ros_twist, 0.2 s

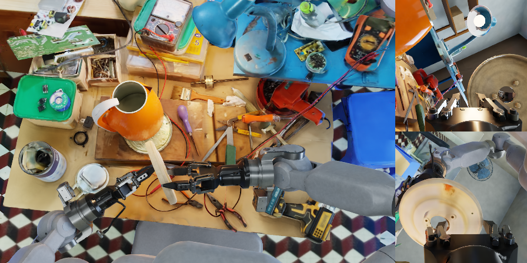R 261 94 326, -22 97 5, -55 -17 82, 66. L 305 139 213, 65 -75 11, -38 -20 90, 28. Camera 108 -4 1302, 27 4 -96, 16 -99 0

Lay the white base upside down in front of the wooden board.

right_twist: {linear: {x: 0.000, y: 0.000, z: 0.000}, angular: {x: 0.00, y: 0.00, z: 0.00}}
right_gripper: {position: 0.025}
left_twist: {linear: {x: 0.014, y: -0.016, z: -0.001}, angular: {x: 0.00, y: 0.00, z: 0.00}}
left_gripper: {position: 0.028}
